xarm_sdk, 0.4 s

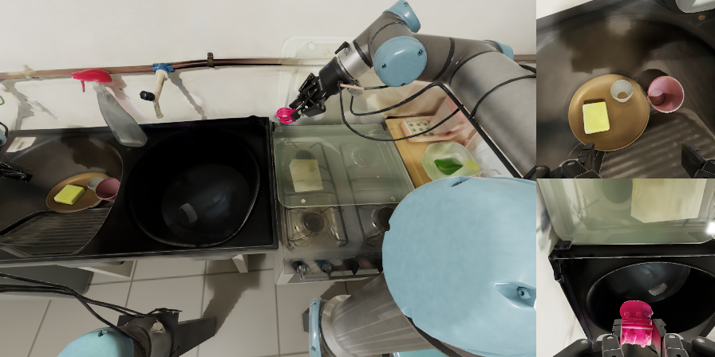R 575 -118 286, 0 62 -78, -100 0 -1, 35. L 469 730 135, 22 -8 -97, -34 -94 0, 88. Camera 77 -2 745, 50 -5 -86, -5 -100 3
right.set_servo_cartesian([574.5, -118.0, 286.1, -179.4, 38.5, -89.4])
right.set_gripper_position(336)
left.set_servo_cartesian([468.9, 730.4, 134.5, 180.0, -13.8, -19.9])
left.set_gripper_position(850)

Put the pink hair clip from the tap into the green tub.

right.set_servo_cartesian([548.5, -294.5, 269.9, -179.7, 23.3, -88.8])
right.set_gripper_position(0)
left.set_servo_cartesian([468.9, 730.5, 134.6, 180.0, -13.8, -19.9])
